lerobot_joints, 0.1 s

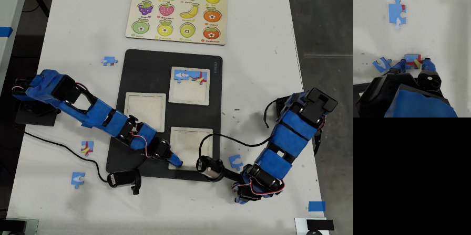R joints -54 17 0 72 26, -201 -191 37, 0 1 -100, -98 18 0, 36. L joints 22 53 -17 -6 3, -152 -40 28, -33 -80 -50, 19 46 -87, 2. Camera -266 -31 681, 33 1 -94, 7 -100 2
{"right_j1.pos": -53.9, "right_j2.pos": 17.5, "right_j3.pos": -0.3, "right_j4.pos": 72.5, "right_j5.pos": 26.1, "right_grip.pos": 31, "left_j1.pos": 21.8, "left_j2.pos": 53.4, "left_j3.pos": -16.6, "left_j4.pos": -5.9, "left_j5.pos": 3.4, "left_grip.pos": 1}

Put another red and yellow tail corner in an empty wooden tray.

{"right_j1.pos": -44.1, "right_j2.pos": 16.6, "right_j3.pos": -3.5, "right_j4.pos": 75.8, "right_j5.pos": 36.5, "right_grip.pos": 26, "left_j1.pos": 21.5, "left_j2.pos": 54.5, "left_j3.pos": -16.6, "left_j4.pos": -5.3, "left_j5.pos": 3.5, "left_grip.pos": 1}
